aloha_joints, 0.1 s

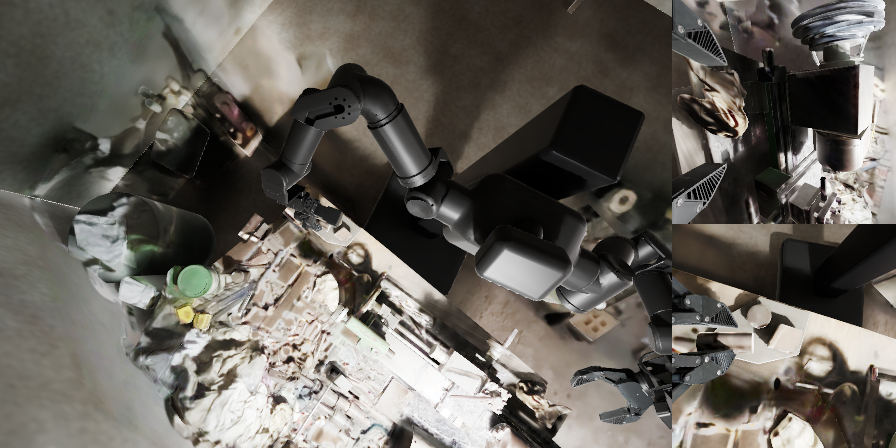R joints 154 -50 -108 -121 -19 -24 39, 168 -443 85, -2 29 -96, 100 9 1, 27. L joints 43 29 83 -148 39 68 -62, 262 445 232, 74 -30 -60, -37 -93 1, 108. Camera 278 -325 1176, -12 -6 -99, -49 87 1
[0.756, 0.511, 1.450, -2.584, 0.676, 1.178, -1.077, 1.00, 2.694, -0.878, -1.878, -2.113, -0.332, -0.424, 0.679, 0.25]

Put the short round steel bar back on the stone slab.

[0.756, 0.511, 1.450, -2.584, 0.676, 1.178, -1.077, 1.00, 2.696, -0.888, -1.874, -2.112, -0.323, -0.417, 0.666, 0.13]
